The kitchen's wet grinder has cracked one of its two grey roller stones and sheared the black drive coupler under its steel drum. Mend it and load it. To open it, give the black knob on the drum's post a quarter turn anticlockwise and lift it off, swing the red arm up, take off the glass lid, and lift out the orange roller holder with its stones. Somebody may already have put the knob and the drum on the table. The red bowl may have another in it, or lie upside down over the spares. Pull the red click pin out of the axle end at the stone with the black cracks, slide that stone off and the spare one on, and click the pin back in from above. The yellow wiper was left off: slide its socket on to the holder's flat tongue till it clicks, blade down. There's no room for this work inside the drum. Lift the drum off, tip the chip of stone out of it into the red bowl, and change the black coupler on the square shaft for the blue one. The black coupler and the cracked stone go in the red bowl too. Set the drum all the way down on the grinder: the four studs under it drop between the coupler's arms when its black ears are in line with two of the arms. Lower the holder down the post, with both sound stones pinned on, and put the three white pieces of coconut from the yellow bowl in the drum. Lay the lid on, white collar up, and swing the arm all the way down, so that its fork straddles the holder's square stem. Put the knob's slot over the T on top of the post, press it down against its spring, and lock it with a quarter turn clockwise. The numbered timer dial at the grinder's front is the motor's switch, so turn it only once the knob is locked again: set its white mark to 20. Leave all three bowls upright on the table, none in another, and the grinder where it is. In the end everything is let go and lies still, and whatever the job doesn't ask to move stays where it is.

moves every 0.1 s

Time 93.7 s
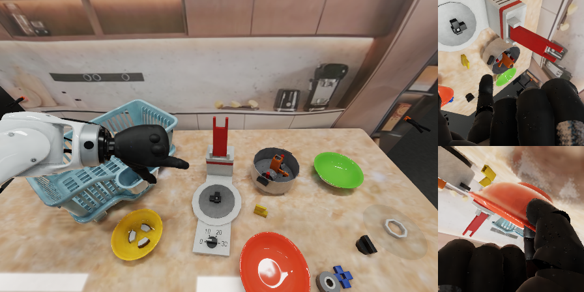C546 R543636257451578539540560431001e615555187 L468588317516598507589482541064e381543235

R503510503500497500500
R503508503
R501508501
R500508500
R500508501
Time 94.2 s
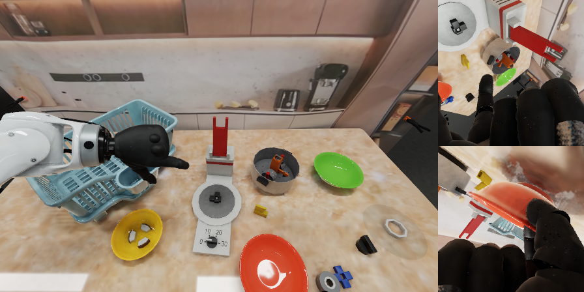C546 R544641257450578538542560432001e613559187 L468588317516598507589482541064e381543235

R501507501
R501507501500499500500
R500504501
R501502501
hold
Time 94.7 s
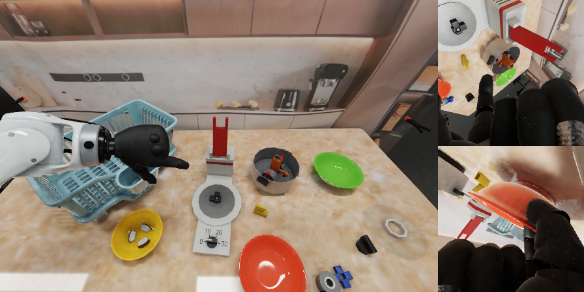C546 R544643258449577537542560433001e612561188 L468588317516598507589482541064e381543235

hold
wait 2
R501501500499500500536 L487505497497495498500
R501501500499500500536 L474510493494490495500
R500500500500500500520 L467513492492488494500
L469512491492489494500
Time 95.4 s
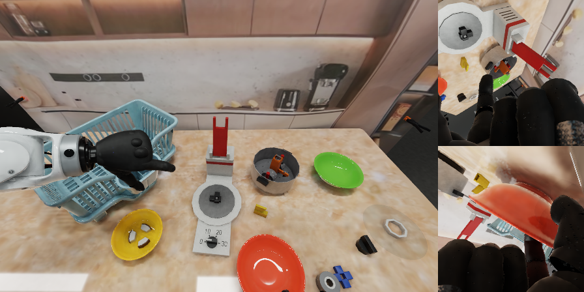C546 R544644257449578537542560432033e612559188 L458591315523597501582480554064e377540228

R508488495 L473511493494490495500
R515476490 L477510494495492496500
R518471486 L479510493495492496500
R503473501497503499500 L487506497497495497500
R489476517494507497500 L496503498
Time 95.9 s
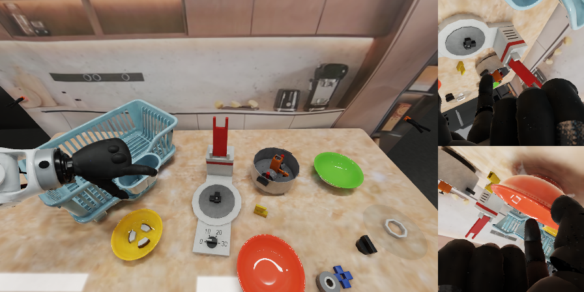C546 R549634256453581536541556428033e618549190 L448595313529596497573480566064e375537221

R484477519496506498500
R481485520496505498500
R479491526495506497500
R475490530495507498500
R481492520497505499500
